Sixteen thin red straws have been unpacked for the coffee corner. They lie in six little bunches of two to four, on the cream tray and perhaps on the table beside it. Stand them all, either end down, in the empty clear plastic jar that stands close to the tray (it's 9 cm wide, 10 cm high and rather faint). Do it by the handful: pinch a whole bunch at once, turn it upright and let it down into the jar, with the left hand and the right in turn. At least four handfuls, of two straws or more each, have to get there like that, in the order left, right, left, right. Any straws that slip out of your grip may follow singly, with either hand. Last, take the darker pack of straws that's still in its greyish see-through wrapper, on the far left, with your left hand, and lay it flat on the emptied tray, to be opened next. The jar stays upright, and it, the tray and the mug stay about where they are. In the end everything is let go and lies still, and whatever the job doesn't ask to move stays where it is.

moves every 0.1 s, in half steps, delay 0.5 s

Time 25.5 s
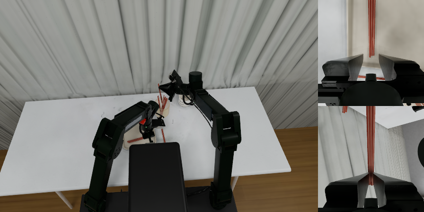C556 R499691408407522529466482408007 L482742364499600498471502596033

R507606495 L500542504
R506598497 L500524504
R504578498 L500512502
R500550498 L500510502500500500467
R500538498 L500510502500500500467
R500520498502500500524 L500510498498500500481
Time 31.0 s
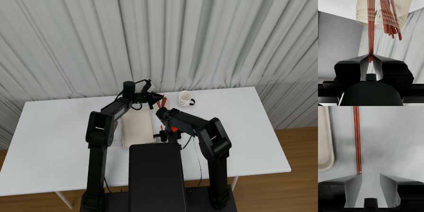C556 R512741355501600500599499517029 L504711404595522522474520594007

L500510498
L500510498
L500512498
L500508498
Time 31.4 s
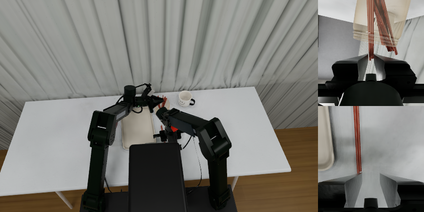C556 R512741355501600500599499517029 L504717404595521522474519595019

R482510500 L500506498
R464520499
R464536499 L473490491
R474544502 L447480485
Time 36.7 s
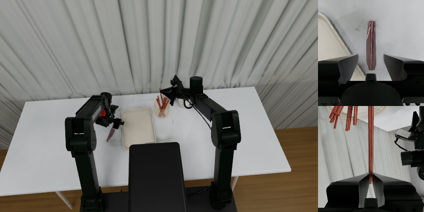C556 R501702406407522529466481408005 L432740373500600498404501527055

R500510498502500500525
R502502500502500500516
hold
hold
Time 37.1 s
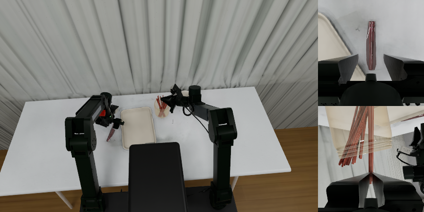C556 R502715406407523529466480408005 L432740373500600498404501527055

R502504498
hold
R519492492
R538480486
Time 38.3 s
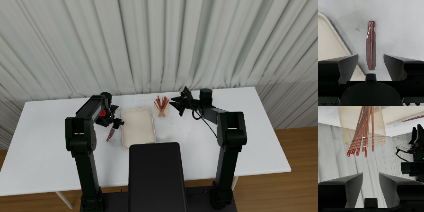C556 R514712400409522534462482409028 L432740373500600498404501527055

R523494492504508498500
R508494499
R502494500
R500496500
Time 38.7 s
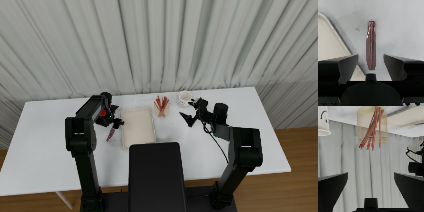C556 R533708386423523559438496421082 L432740373500600498404501527055

R500496500
R500494500
R500496498
hold
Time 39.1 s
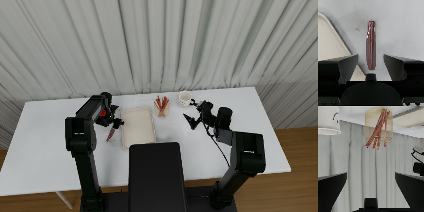C556 R537708385426522564434499425083 L432740373500600498404501527055

hold
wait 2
L500524498
L501548494
L500556496
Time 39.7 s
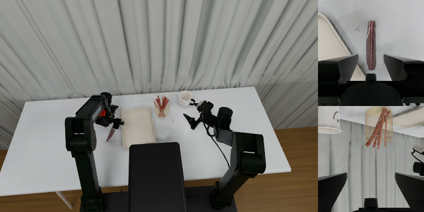C556 R537707384426522564434499425083 L432740373500600498404501527055

L498552498
L500532500500500500460
L498516498498500500460
L498508498498500500460
L500508496498500500478
L500508498498502500486
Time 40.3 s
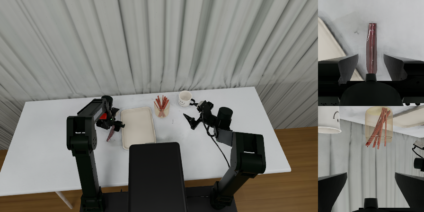C556 R537707384427522564434499425083 L432746373500600498404501527055

L500508498498502500486
L500506496498500500486
L510478499
L522450500
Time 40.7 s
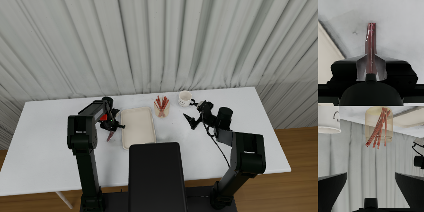C556 R537707384427522564434499425083 L432748373500600499404501527015

L571434509
L617430517
L639468517
L633506515
L594530507496496500490
L558528506
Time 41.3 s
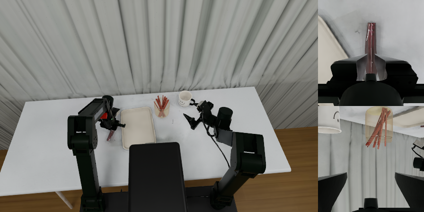C556 R537707384427522564434499425083 L434744373500600497404501526015

L524512506
L510502505
L504494504
L502496502
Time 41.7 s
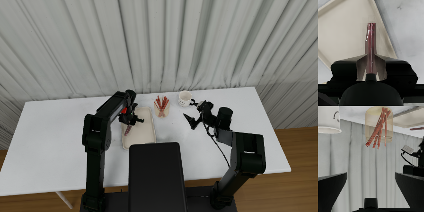C556 R537707384427522564434499425083 L460740377500600498404500529015

L502496502
L502496502
L502496500
hold
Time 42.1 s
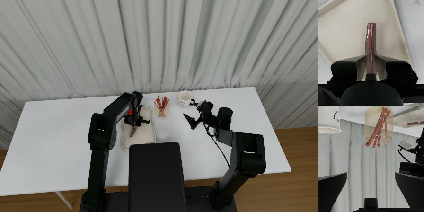C556 R537707384427522564434499425083 L465743377500600497404500528015

hold
L502512500
L500526500
L500532500
L500534498
L500522498
L500512498
L500508498500500500525
L500508498500500500525
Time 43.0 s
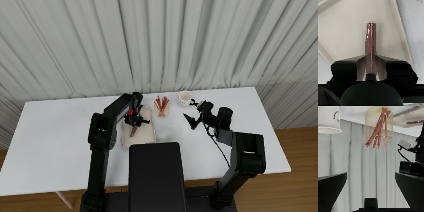C556 R537707384427522564434499425083 L465745378500600498404500527015

L500506498498500500519
L500502496
L500502496
hold
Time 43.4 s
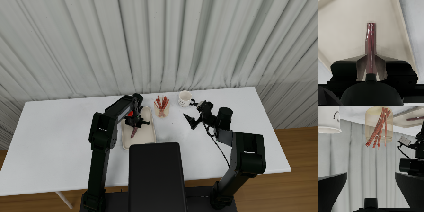C556 R537707384427522564434499425083 L465748378500600498404500527018

hold
L496474496
L492444495
L459408484502500500532
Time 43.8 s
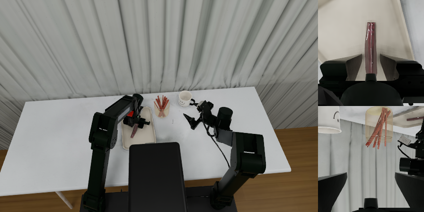C556 R537707384427522564434499425083 L465748378500600499404500527038

L428384479504500500532
L399400468502500502533
L389426459500502502518
L413452468500504502508
L437464482
L469480491
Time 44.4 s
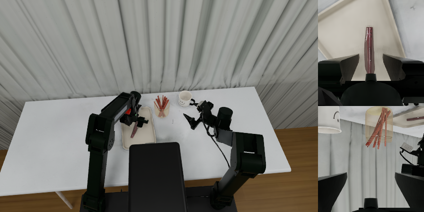C556 R537707384427522564434499425083 L461738376501600498404501527059

L488488495
L496490500
L498490502
L498490502
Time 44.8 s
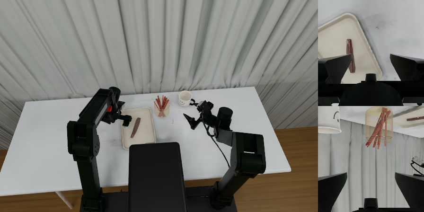C556 R537707384427522564434499425083 L443726370501600497403502525083

L496490502
L496492502
L498494502
hold
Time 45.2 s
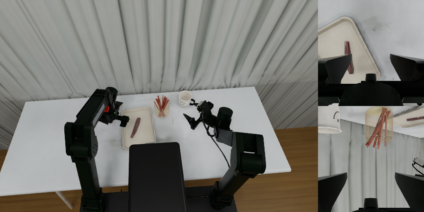C556 R537707384427522564434499425083 L441725369501600497404502526083

hold
hold
hold
hold
hold
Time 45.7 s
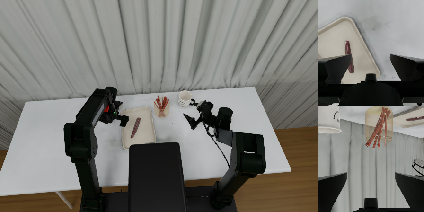C556 R537707384427522564434499425084 L441724369501600498404502527083

hold
hold
hold
hold
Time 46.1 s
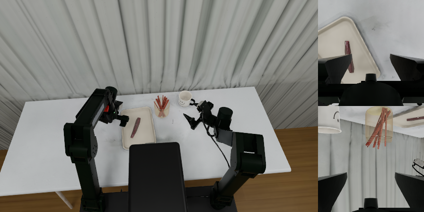C556 R537707384427522564434499425084 L441724369501600498404501527083

hold
hold
hold
hold
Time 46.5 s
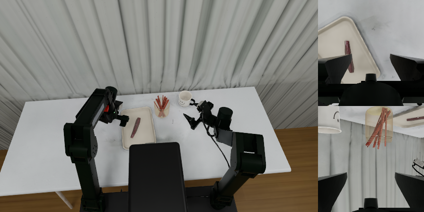C556 R537707384427522564434499425084 L441724369501600498404501527083

hold
hold
hold
hold
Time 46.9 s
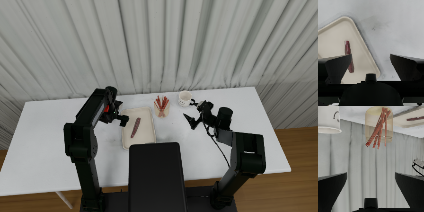C556 R537707384427522564434499425084 L441724369501600498404501527083

done
